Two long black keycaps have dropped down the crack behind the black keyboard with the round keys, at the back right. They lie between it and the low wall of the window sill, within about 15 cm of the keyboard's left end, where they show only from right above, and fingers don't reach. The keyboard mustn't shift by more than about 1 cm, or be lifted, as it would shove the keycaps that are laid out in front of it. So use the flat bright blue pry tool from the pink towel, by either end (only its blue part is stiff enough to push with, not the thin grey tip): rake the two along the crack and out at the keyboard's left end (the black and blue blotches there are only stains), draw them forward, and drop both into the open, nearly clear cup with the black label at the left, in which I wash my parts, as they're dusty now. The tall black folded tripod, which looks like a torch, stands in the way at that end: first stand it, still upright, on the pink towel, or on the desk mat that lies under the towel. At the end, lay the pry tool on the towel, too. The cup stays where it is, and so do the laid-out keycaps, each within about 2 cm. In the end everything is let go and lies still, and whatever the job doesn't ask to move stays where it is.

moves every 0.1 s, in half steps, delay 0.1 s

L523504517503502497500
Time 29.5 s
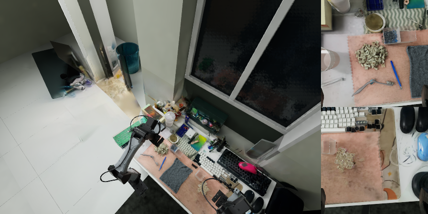C554 R590751272534588533571499430098 L494749367535588533570499428098

L542510534508504494500
L564516547511506492500
L568524545508508492500
L569524544508506492500
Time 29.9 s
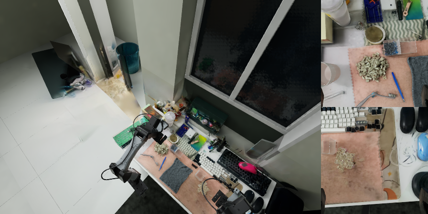C554 R590751272534588533571499430098 L503751374540584537567501426098

L574526540508506492500
L575526535508506492500
L575528535507506490500
L576530531508506489495
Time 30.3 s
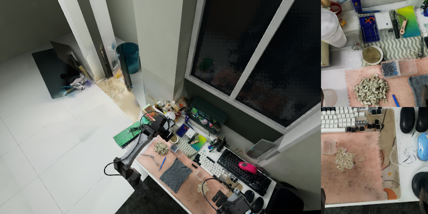C554 R590751272534588533571499430098 L516753382547578541563502422098

L578532527508506489495
L578532521507506490500
L581532518507506490500
L581534516507508487500
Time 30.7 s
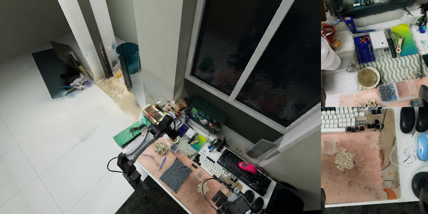C554 R590751272534588533571499430098 L530757386556571544559503419094

L581536513507508487500
L581538507506508489500
L585540500506508489500
L585540497506508486500
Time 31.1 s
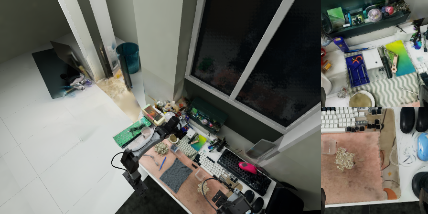C554 R590751272534588533571499430098 L544761389564562545554504416094

L582542492506508486494
L578542487506508486494
L579544483506508486500
L579544477504508484500
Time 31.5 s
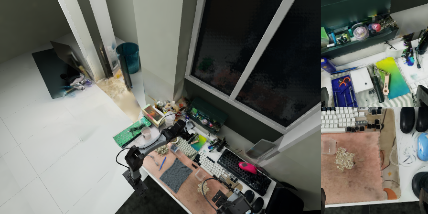C554 R590751272534588533571499430098 L558765388573552544549504413088

L576548472503508486500
L575548467503510486500
L572546462503510483495
L568548455503510483495
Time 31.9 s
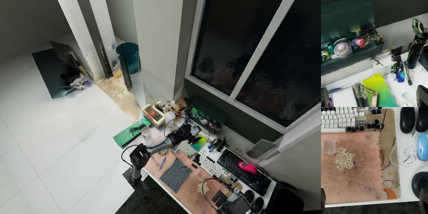C554 R590751272534588533571499430098 L572769383582540542544504410086

L566550450503510483500
L565550449501510484500
L564552448500510483500
L562552449500510483500
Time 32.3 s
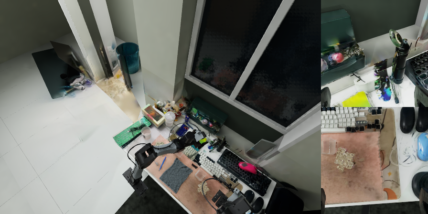C554 R590751272534588533571499430098 L584774375589527537538503407084

L566554459499510487500
L569558470497508492500
L575550479499506490500
L579528492501504487500
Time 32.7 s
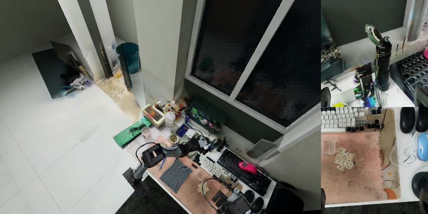C554 R590751272534588533571499430098 L594786369592523532532501405084

L575512501501502487500
L564508510501500490500
L551504511500498492500
L541500507500498492500
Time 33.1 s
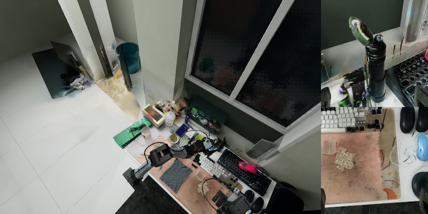C554 R590751272534588533571499430098 L604791370593521531531501405084

L537500503500500492500
L533500501501500493500
L528500503500500494500
L527498501500500494500
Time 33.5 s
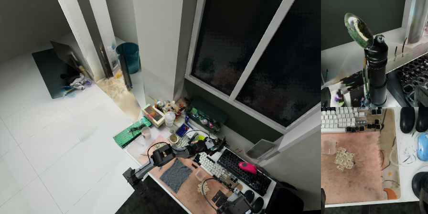C554 R590751272534588533571499430098 L608793371593520531531500405084

L527496501500500494500
L524500501
L524504501
L518504499
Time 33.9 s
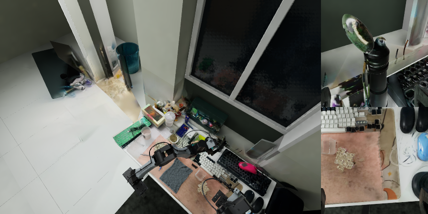C554 R590751272534588533571499430098 L610794372593519531531500405084

L516500496
L513496496
L513494496
L511496497
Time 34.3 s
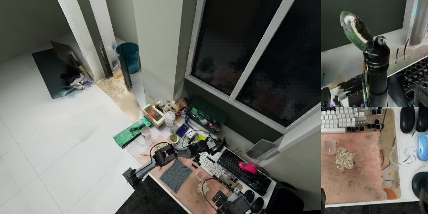C554 R590751272534588533571499430098 L611794372593519531531500405084

L510496496
L507498496
L506500497
L504500501
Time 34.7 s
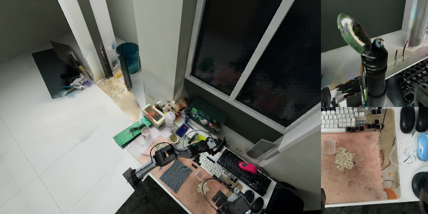C554 R590751272534588533571499430098 L612794372593518531531500405084

L504500501
hold
hold
hold
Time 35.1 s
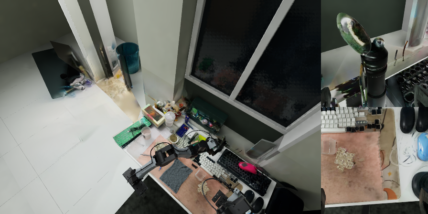C554 R590751272534588533571499430098 L612794372593518531531500405084

hold
hold
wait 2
L516500504
L531502508
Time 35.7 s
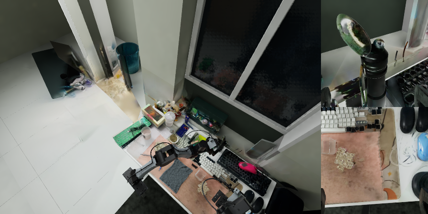C554 R590751272534588533571499430098 L613794372593518531531500405084

L538506510
L535510510
L528508508
L521504507
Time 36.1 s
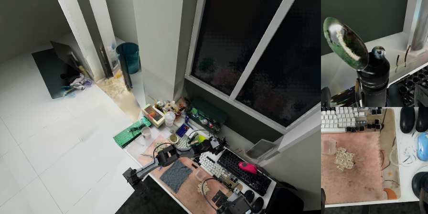C554 R590751272534588533571499430098 L619795374593518531531500405084

L517502506
L516502504
L516504504
L516506504
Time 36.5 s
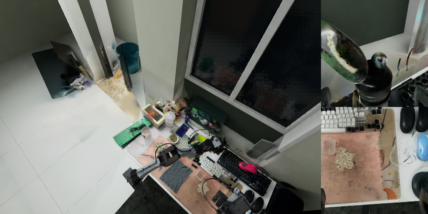C554 R590751272534588533571499430098 L622795375594518531531500405084

L516506504
L510504504501500499460
L504504501501500499460
L500502500500500500460
